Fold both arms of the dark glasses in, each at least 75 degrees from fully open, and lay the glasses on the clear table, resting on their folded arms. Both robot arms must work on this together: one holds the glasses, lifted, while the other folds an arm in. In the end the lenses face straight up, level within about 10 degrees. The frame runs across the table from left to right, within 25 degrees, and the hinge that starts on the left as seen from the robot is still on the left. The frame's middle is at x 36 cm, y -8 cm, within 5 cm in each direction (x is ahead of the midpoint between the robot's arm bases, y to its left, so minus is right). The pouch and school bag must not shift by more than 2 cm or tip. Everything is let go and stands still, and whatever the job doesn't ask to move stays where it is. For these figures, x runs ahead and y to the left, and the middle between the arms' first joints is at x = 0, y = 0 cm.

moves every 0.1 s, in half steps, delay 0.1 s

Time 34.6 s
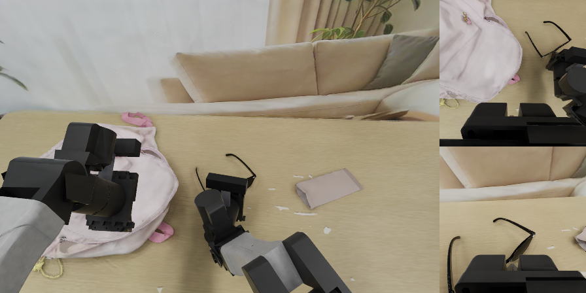C548 R501672359526533591596499473000 L450629313508593536600495493000

R503400437507492502500 L560534516482494488500
R504400400509484501500 L561536513482494488500
R495414380511478500500 L561540513482494488500
R495454365506474498500 L560544511482494488500
R499484359502474493500 L558546512483494489500
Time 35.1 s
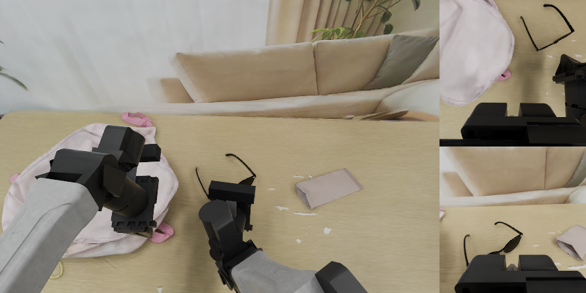C548 R503658342518529594598499482000 L457636313512596525599489496000

R502490360502474495500 L554542513488494490500
R503486362503476497500 L551540515490496491500
R504482376506478498500 L543534511493496494500
R504482389506480498500 L537536507492498495500
R507488412504486499500 L532536505492498497500
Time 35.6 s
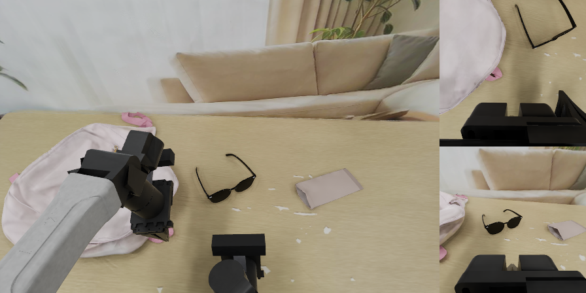C548 R503657317503528596600496498000 L463642315515597521599485499000

R508492426504490499500 L527536503493498498500
R511496444503494497500 L523534500491498499500
R515500456 L521532498491500499500
R516500470 L519530499494500500500
R517500478 L517530500494500500500
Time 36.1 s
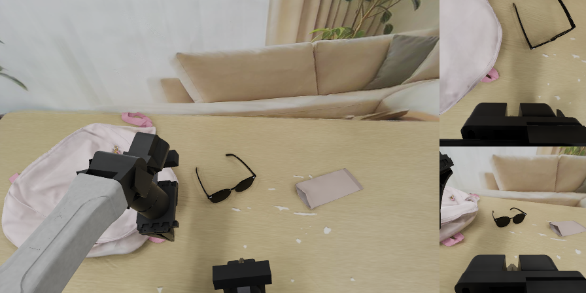C548 R502656308497527596600496505000 L465644315516596521599484499000

R517500483 L516526498492500501500
R515500483 L516524498494500500500
R515500483 L515524499494500500500
R515500483 L515522499494500500500
R515500483 L515522499494500500500
R515500483 L515522499494500500500
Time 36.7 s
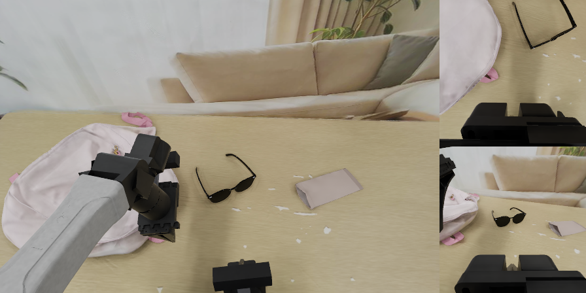C548 R502656308497527596600495504000 L465644315516596521599484499000

R515500483 L515522499494500500500
R515500483 L515522499494500500500
R515500483 L515522499494500500500
R510500488 L513520499494500500500
R506500493 L508512499
R503502497 L504504500
R503502497
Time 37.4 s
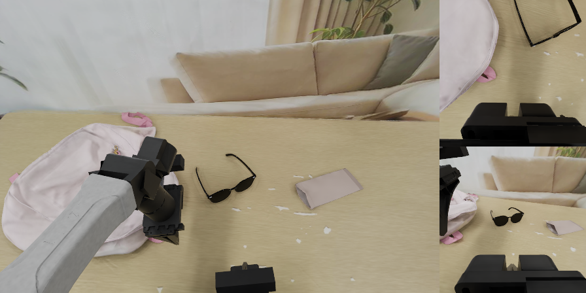C548 R504655306498526596600495503000 L467647315515597518599484500000

R503502497
hold
hold
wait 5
R504502522499492503540
R510508543500486504540
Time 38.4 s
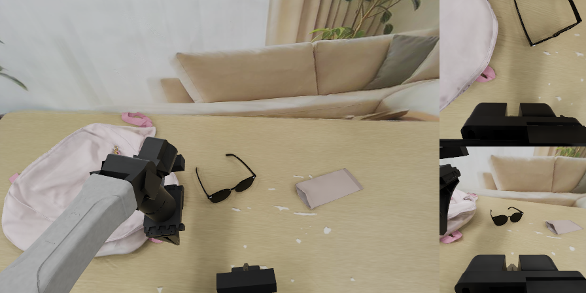C548 R504656306498526597600495504008 L467647315516597518599484500000

R516518582498470507540
R518538602493458505540
R512550615488446502527
R492534623492436507514
R476514633499432515500
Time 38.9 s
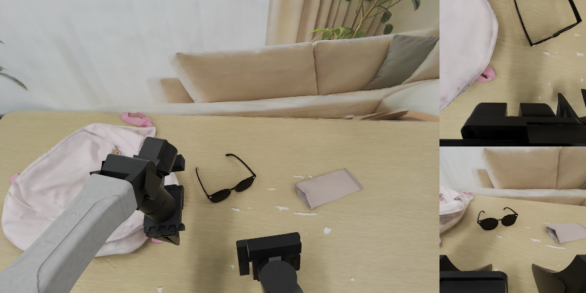C548 R515662326486529595599500515075 L467647315516597518599484500000

R472512633502434516500
R465518614501440513500
R465520599502448510500
R466520578501460508500
R470520567500470506500
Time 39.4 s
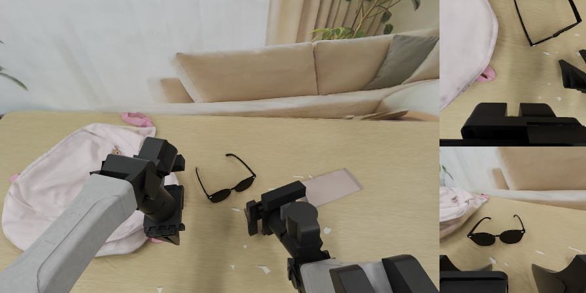C548 R513666350458527587591508542074 L467647315516597518599484500000

R475520552500478506500
R481518546500484504500
R490516534499490503500
R494514530499494503500
R497512525
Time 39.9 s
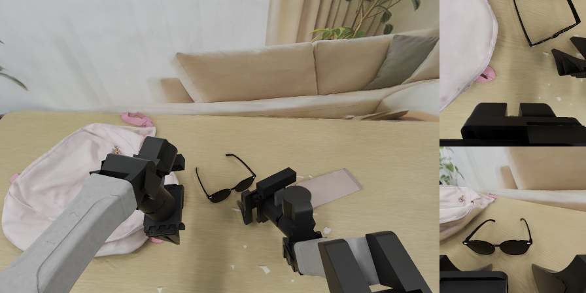C548 R509668356450526583587510549074 L467647315516597518599484500000

R498512522
R498512518
R499512515
R501510515
R501512515
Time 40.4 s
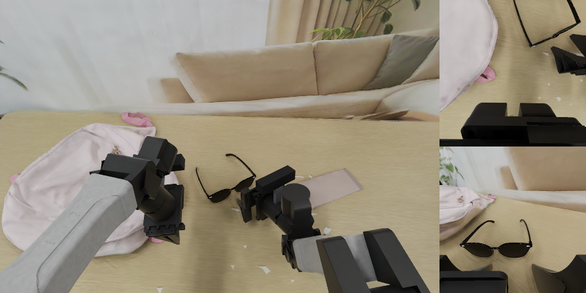C548 R508668357450526583587510549074 L467647315516597518599484500000

R501510515
R501510515
R501510513
R499510513
R499510513
R501510515
R501510515
R501510515
R501510515
R501510515
R501510515
R501510508
R504506505
R503502503
R501500504
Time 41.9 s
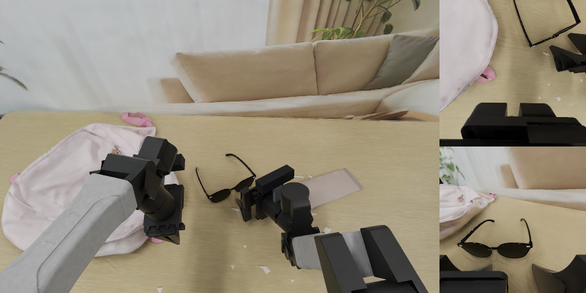C548 R508670359449526582586511550074 L467647315516597518599484500000

R501500504
R501500504
R501500504
R501500504
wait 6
R499502509502500499500
R498504516504502500500
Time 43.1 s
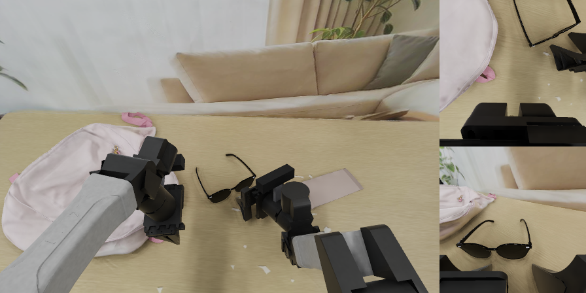C548 R508670359449526582586510550074 L467647315516597518599484500000

R493504522
R491502521
R491498516
R492498514
R492500514
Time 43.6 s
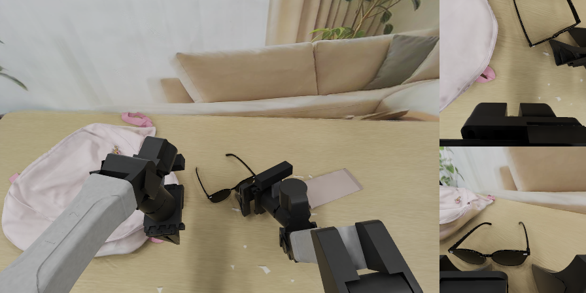C548 R507670363449524582586510551074 L467647315516597518599484500000

R491502514
R490500512
R487502511
R488502507
R488502502
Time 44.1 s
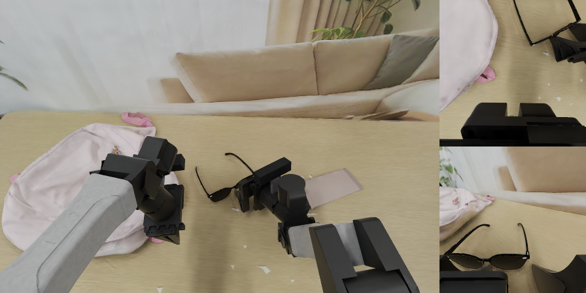C548 R507670366449524582586510551074 L467647315516597518599484500000

R489502500
R489502500
R491502499
R496502500
hold
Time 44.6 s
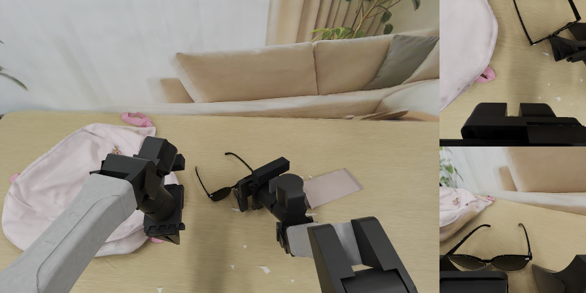C548 R506670366449524582586510551074 L467647315516597518599484500000

R496502500
R496502500
hold
hold
hold
hold
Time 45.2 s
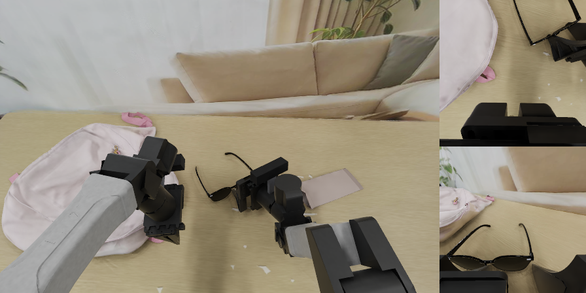C548 R506670366449524583586510550074 L467647315516597518599484500000

hold
R499500503
R498500505
R498500507
R497496510502498499500
R497496508
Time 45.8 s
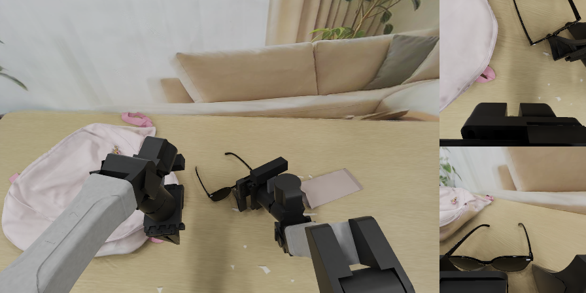C548 R506671367450525583586510550074 L467647315516597518599484500000

R498496505
hold
hold
hold
R495496498502496499472
R492496497502494499472
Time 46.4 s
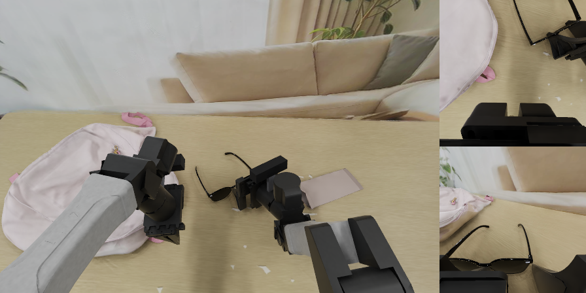C548 R505670368450525583586510550061 L467647315516597518599484500000

R494498496500494500486
R495498498502496499488
R495498498502496499488
R496498495502496499488
R496498495
R496498495
R496498495
R494498496
R497498497
R497498497
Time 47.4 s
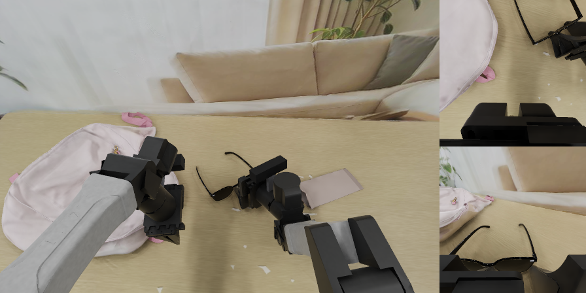C548 R505670367449525582586510550059 L467647315516597518599484500000

R497498497
R497498497
hold
hold
hold
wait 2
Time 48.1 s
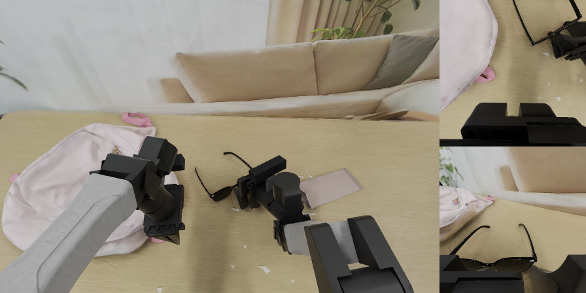C548 R505670367448524582585509551059 L467647315516597518599484500000

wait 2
R502488493
R501474487500502500490
R501446459500510500490
R498414434500516500490
R499410413504526500490
R503416407509534501490
R512450397507540502490
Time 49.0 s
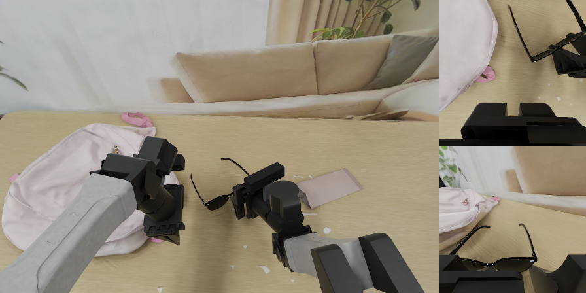C548 R501660352452525584588508548059 L467647315516597518599484500000

R519478392503544501490
R525488392503548501490
R527484393503550503490
R530478394505550502490
R533478395506552504490
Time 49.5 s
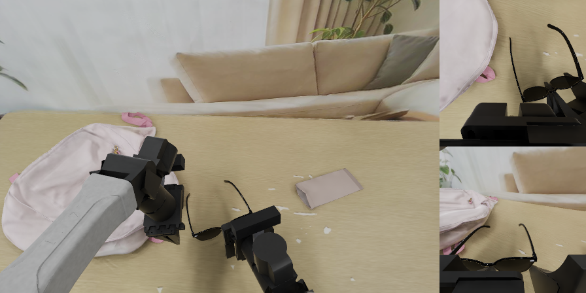C548 R499660326469525592595505531059 L467647315516597518599484500000

R535480407508550503490
R537482417506548504490
R540482437506544504490
R539484451507540506490
R536488467506534504490
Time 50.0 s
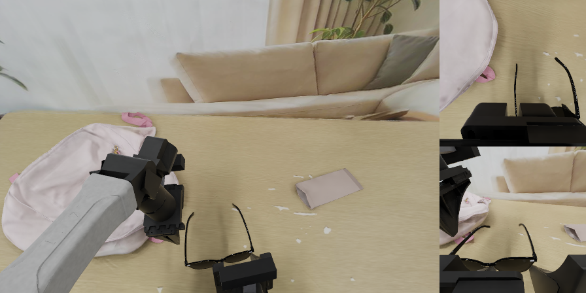C548 R499657309486522596599503514059 L467647315516597518599484500000

R533492474503528503490
R532492488503522503490
R528490494504516505490
R523492498501512504490
R518490497502510506490
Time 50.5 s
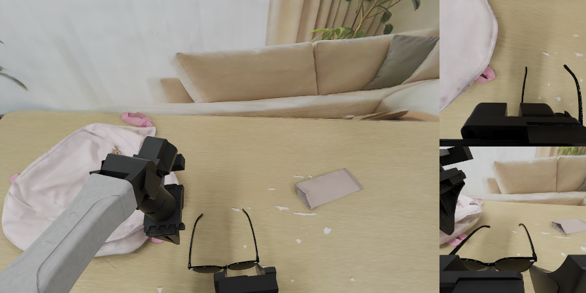C548 R501658306494522597600502506059 L467647315516597518599484500000

R515488499502508506490
R515490499502508506490
R515490499501508504490
R515492499501508504490
R515490499503508503490
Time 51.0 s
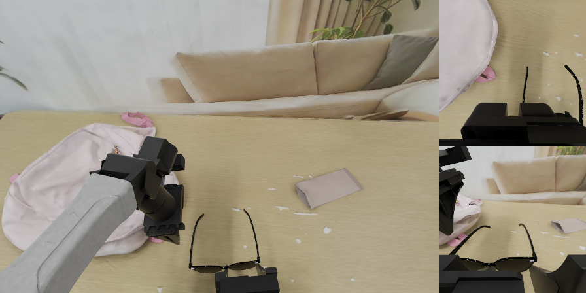C548 R502658306494522597600502506059 L467647315516597518599484500000

R513490499504508505490
R513490499504506505490
R513492499501506504490
R514496497501506502490
R514496497501506502490
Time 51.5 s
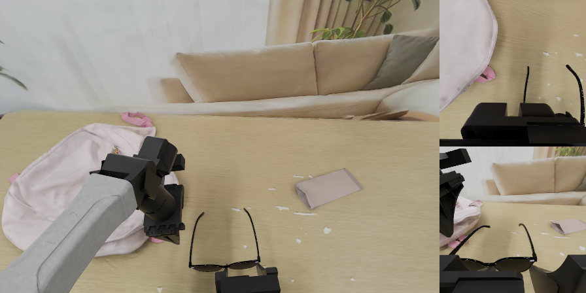C548 R502657306494521598600503505059 L467647315516597518599484500000

R514494497501506502490
R514494497501506502490
R514494497501506504490
R513492499501506504490
R512494498501506504490
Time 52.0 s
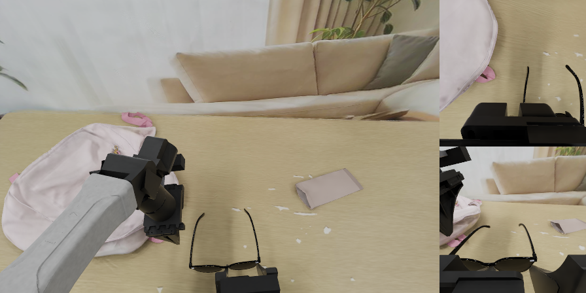C548 R502657306494521598600503505059 L467647315516597518599484500000

R513492499501506504490
R512492498501506504490
R512492498501506504490
R513492499501506504490
R513492499501506504490
R512492498501506504490
R513492499501506504490 L504524500499498498500
R513492499501506504490 L509546501499496498500
R512492498501506504490 L536554495497494497500
R513492499501506504490 L560552479489494500500
R513492499501506504490 L551538482491494499500
R512492498501506504490 L554522486494494500500
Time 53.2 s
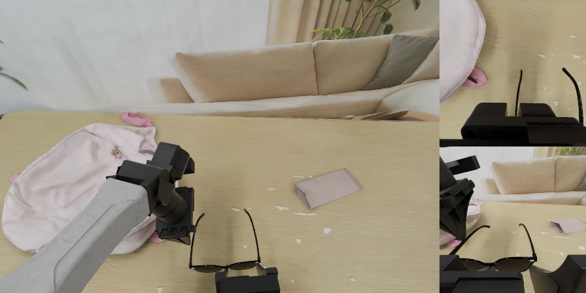C548 R502657306494521598600503505059 L476653315518597519598482499000

R512492498501506504490 L560506490496492501500
R513492499501506504490 L552502495498492501500
R513492499501506504490 L560492483
R513492499501506504490 L559486475501494502500
R513492499501506504490 L546488480501492502500
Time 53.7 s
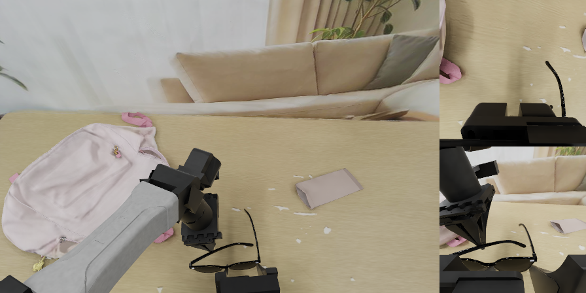C548 R502657306494521598600503505059 L487653311518597517598482500000

R513492499501506504490 L544464498502492499500
R512492498501506504490 L539444517501492497500
R513494499501506504490 L556444528504492494500
R511498500 L577460526505496490500
R510502498 L561486513500496494500
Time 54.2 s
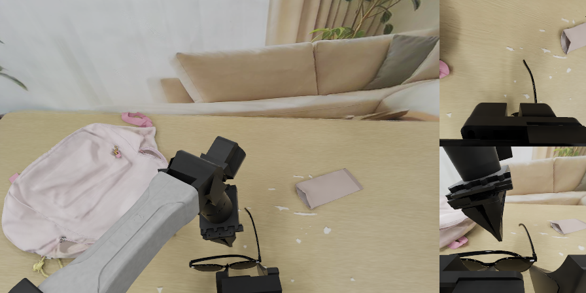C548 R502656306495521598600504505059 L499643313521596519598479500000

R510502498 L561500509497496493500
R510502498 L567500508496494491500
R510502498 L559498509496496491500
R510500498 L566510505496496491500
R508500499 L571524507496496491500
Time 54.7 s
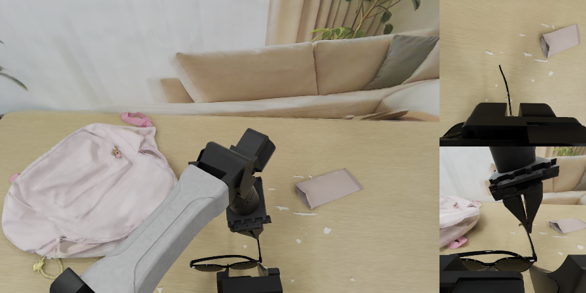C548 R503657306496521598600504504059 L512643315525595519597474500000

R504498500 L552522506497496493500
R504500500 L522544502497496497500
R504500500 L494560507
L483554500
L448526488494498507500
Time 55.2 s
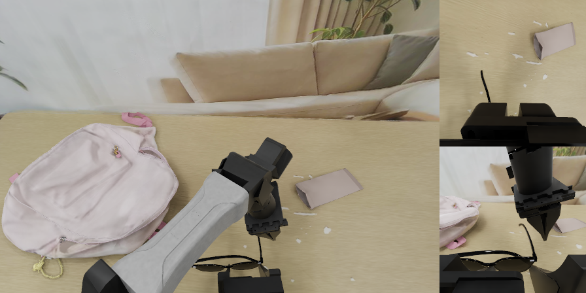C548 R503657306496521598600504503059 L518655315526595517597474501000

L428492498500498506500
L427482500504498505500
L420474503506498504500
L422474498507500506500
L425478495505500507500
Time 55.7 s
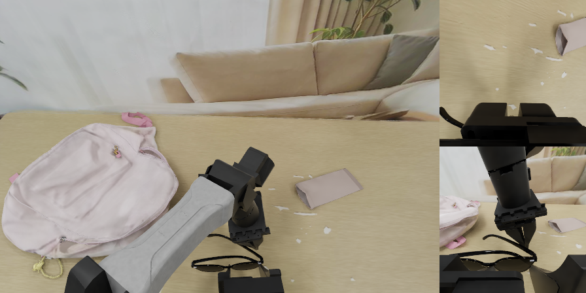C548 R503657306496521598600504503059 L506655314522596515597477503000

L431480492507500506500
L438484490507500508500
L447484490507500506500
L455484494507500506500
L460486496506500504500
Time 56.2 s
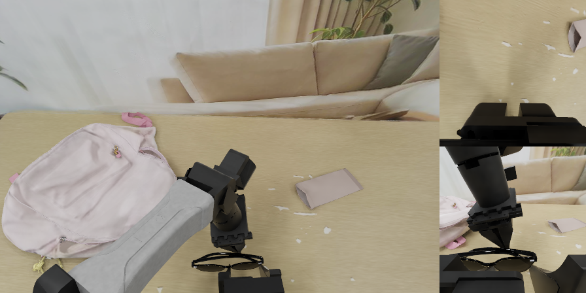C548 R503656306496521598600504503059 L499654311519597515598480502000

L464488495506500504500
L467488491506500504500
L472488494505498502500
L472486494507498502500
L472488489505498502500
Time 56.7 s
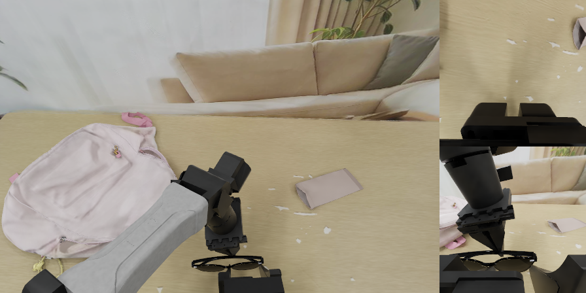C548 R503657306496521598600504503059 L497654310518597515598481502000

L472488489505498502500
L474490489
L475490490
L477492490
L477492490
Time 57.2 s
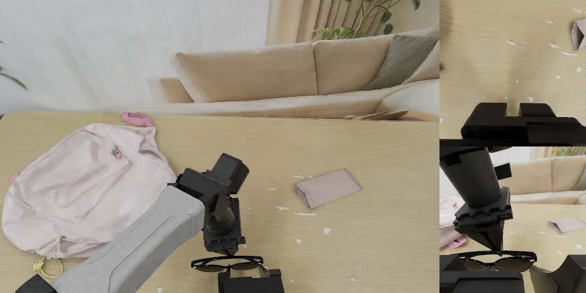C548 R503656306496521598600505503059 L496654310518597517598481502000

L477490490
L477492490
L477492492
L477492492
L477490490
L477492492
L477492492
L477492492
L477492492
L477492492
L482492492
L489494494
L493500494
L497502497
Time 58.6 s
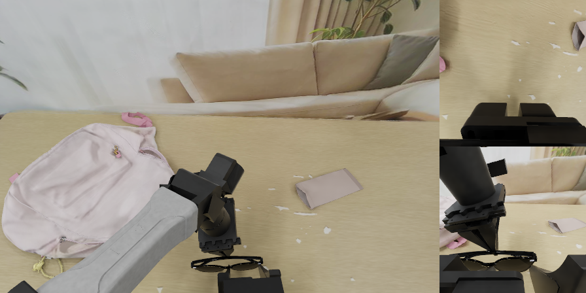C548 R503656306496521598600505503059 L494652309518597518598481502000

L497502497
L497502497
L497502499
L497502497
L497502499
L497502497
L497502497
R503502503489500500490 L479490508
R508504505478500500490 L462476519
R508492514467500508490 L436454529504500505500
R491472527460498520490 L423432540513500501500
R484468532454496526490 L418416532523504504500
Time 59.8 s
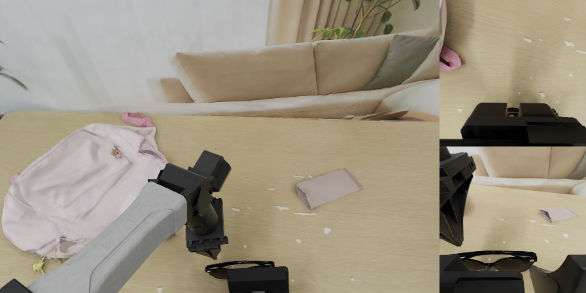C548 R512663305506544590600494496059 L484650309513598513599486505000

R477472530451494529490 L412410517528504506500
R474478527449492528490 L409414503530506510500
R473486525446492527490 L402426491525504516500
R479500523443492524490 L395444483521504520500
R482504520440492523490 L393452483519504521500
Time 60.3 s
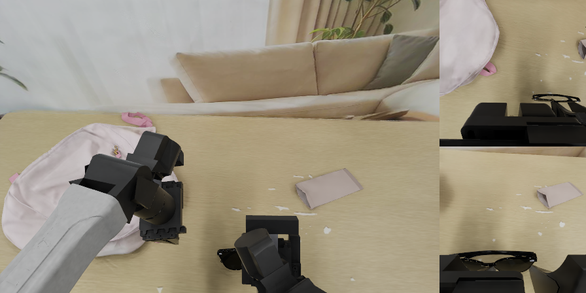C548 R518663308507580560600498491059 L463631308508594532600490502000

R482506520440492523490 L406458485515504518500
R481504524442492522490 L420462488513504517500
R483510522443492520490 L453480495507504512500
R484516521443492518490 L477496500501504508500
R483524517449492518490 L491508504498502505500
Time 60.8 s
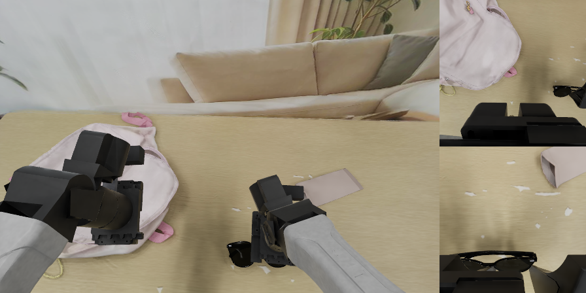C548 R522666309505598522599498487059 L452624306503592539600497500000

R479528519455492517490 L493508505
R477530513463492516490 L495508504
R476530511471494513490 L495508504
R476524509477494513490 L495508504
R479520506481494512490 L495508504
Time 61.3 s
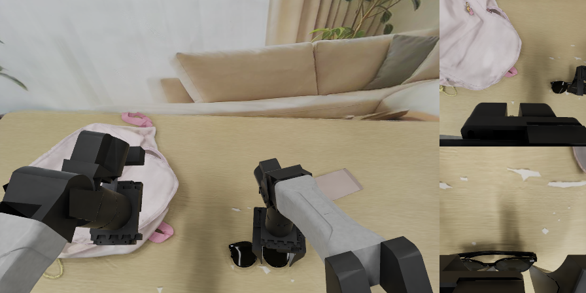C548 R521672310501600495599498487059 L452624306503592539600497499000

R482516509487496511490 L495508504
R483512506491496510490 L495508504
R483510506493496509490 L497508503
R483508506492496507490 L499508503
R484508504494496507490 L501508504
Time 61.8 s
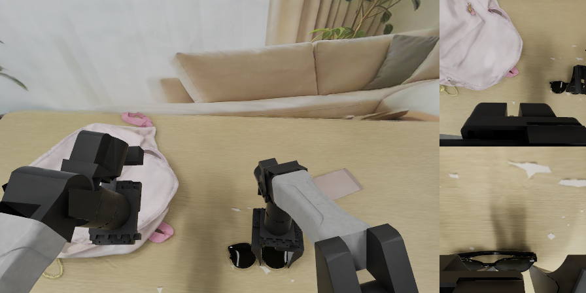C548 R521674311499599489599499487059 L451624306502592539600498500000

R484508504497496508490 L501508504
R484506504497496508490 L501508504
R486506503497496508490 L501508504
R486508503497496508490 L501508504
R487508505498496507490 L501506502
R486508503498496505490 L501504502
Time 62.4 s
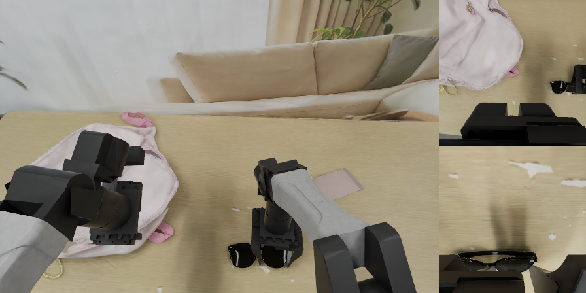C548 R521674311499599488599500487059 L451625306502592538600498500000

R486508503496496506490
R486508503496496506490
R486508503498496505490
R486506503498496505490
R486508503498496505490
R486508503498496505490
R486506503498496505490
R486506503498496505490
R486506503498496505490
R486508503498496507490
R486508503498496505490
R488506502498496505490
R488506502498496505490
R486506503498496505490
R487506505498496505490
R488506502498496505490
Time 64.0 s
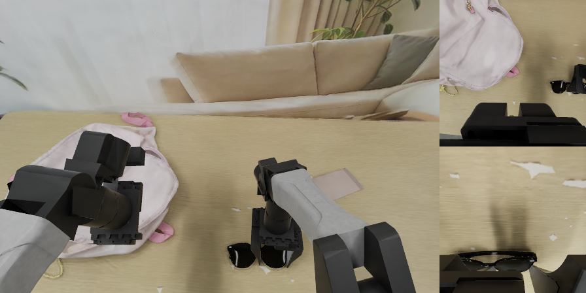C548 R520674311498599488599500488059 L451625306501593538600499500000

R488506502498496505490
R490506502
R490506502
R493504505498494501516
R497500508497492499516
R501498513498488494513
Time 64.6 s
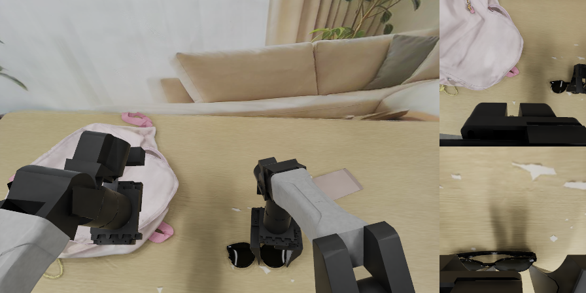C548 R520674311498599487599500488076 L451625306501593538600499500000

R501500513499490496500
R503500514500488494500
R507498512499486492500
R510498515500486489500
R507500512501488491500
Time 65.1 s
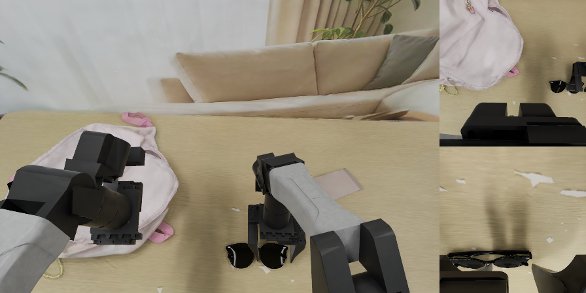C548 R522672313502599486600497493074 L451625306501593538600499500000

R503508507500490494500
R499512503499492496500
R496516501499494498500
R494518502499494498500
R496520500497494499500
